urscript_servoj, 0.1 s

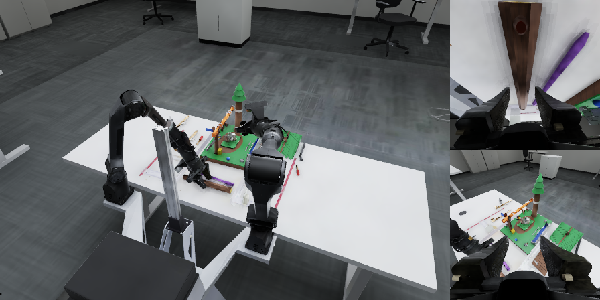R joints 9 67 -43 67 31 -81, 311 -138 280, 64 56 -53, 66 -75 0, 60. L joints -41 104 -42 -69 24 -73, 198 14 23, 0 -49 -87, 100 1 -1, 48. Camera -614 -423 926, 72 31 -62, 38 -92 -1
servoj([0.1633, 1.1767, -0.7459, 1.1777, 0.5444, -1.4059]) # right
rq_move(102) # right
servoj([-0.7084, 1.8121, -0.7287, -1.1979, 0.4204, -1.2688]) # left
rq_move(132) # left

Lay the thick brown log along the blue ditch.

servoj([-0.7171, 1.8303, -0.7343, -1.2397, 0.4113, -1.2273]) # left
rq_move(131) # left
